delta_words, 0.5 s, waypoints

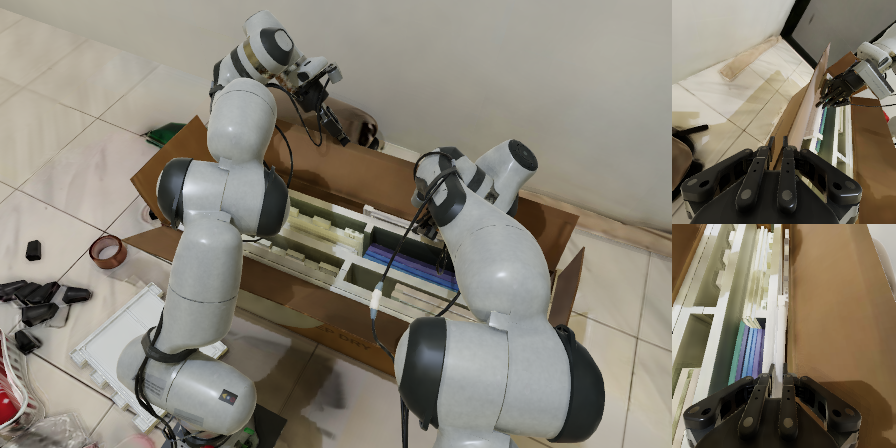R 198 932 644, -38 90 19, 40 -2 92, 17. L 23 859 856, 59 70 -40, 2 -52 -86, 17. Camera 1282, 0 82 57, 100 0 0

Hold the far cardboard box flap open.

R right 1 down 4 away 3 tipaway 1 tipright 1 open 15 L left 3 down 1 away 2 tipaway 0 close 17
